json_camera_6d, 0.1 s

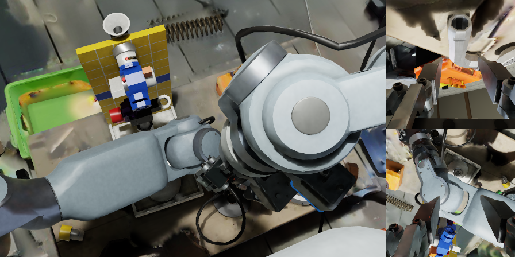R 32 52 641, -19 21 96, -66 69 -29, 47. L 199 136 964, 70 37 60, 27 -93 25, 40. Camera 984, 0 -38 -92
{"right": {"position": [0.032, 0.052, 0.641], "rotation": [0.727, 0.687, -0.008, -0.660, 0.695, -0.286], "gripper": 0.047}, "left": {"position": [0.199, 0.136, 0.964], "rotation": [-0.656, 0.013, 0.755, 0.275, -0.927, 0.255], "gripper": 0.040}}

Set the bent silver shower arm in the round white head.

{"right": {"position": [0.032, 0.052, 0.641], "rotation": [0.727, 0.686, -0.008, -0.659, 0.695, -0.287], "gripper": 0.048}, "left": {"position": [0.214, 0.145, 0.976], "rotation": [-0.658, 0.010, 0.753, 0.285, -0.922, 0.262], "gripper": 0.041}}
